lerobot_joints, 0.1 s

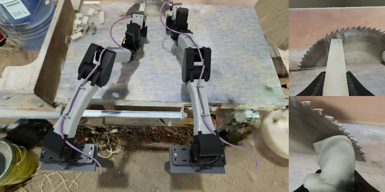R joints 4 175 147 7 -5 -2, 751 -189 28, 92 14 -36, 15 -99 0, 33. L joints -24 165 119 45 -17 0, 676 -7 80, 99 -13 -2, -13 -99 -1, 23. Camera -63 -41 726, 41 0 -91, 2 -100 0
{"right_j1.pos": 3.7, "right_j2.pos": 174.7, "right_j3.pos": 146.8, "right_j4.pos": 6.8, "right_j5.pos": -4.5, "right_j6.pos": -1.7, "right_grip.pos": 36, "left_j1.pos": -24.4, "left_j2.pos": 165.3, "left_j3.pos": 118.5, "left_j4.pos": 45.1, "left_j5.pos": -17.2, "left_j6.pos": 0.2, "left_grip.pos": 26}

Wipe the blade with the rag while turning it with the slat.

{"right_j1.pos": 3.7, "right_j2.pos": 174.7, "right_j3.pos": 146.8, "right_j4.pos": 6.8, "right_j5.pos": -4.5, "right_j6.pos": -1.7, "right_grip.pos": 0, "left_j1.pos": -23.9, "left_j2.pos": 164.4, "left_j3.pos": 116.9, "left_j4.pos": 48.5, "left_j5.pos": -15.8, "left_j6.pos": 0.7, "left_grip.pos": 0}
